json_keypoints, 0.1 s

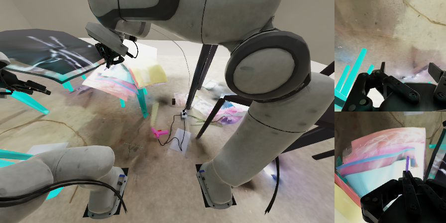R 437 285 493, 9 53 -84, 8 84 54, 3. L 350 651 376, 46 0 -89, 2 100 1, 88. Camera -106 2 697, 69 -6 -72, -5 -100 3
{"right": {"points": [425.9, 221.4, 594.4, 435.7, 275.3, 487.0, 437.6, 294.8, 499.5]}, "left": {"points": [294.1, 651.5, 482.3, 350.8, 704.8, 376.4, 348.3, 597.2, 375.5]}}

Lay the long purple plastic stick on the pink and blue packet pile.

{"right": {"points": [460.2, 247.0, 597.9, 469.4, 304.6, 492.6, 472.0, 321.0, 503.7]}}
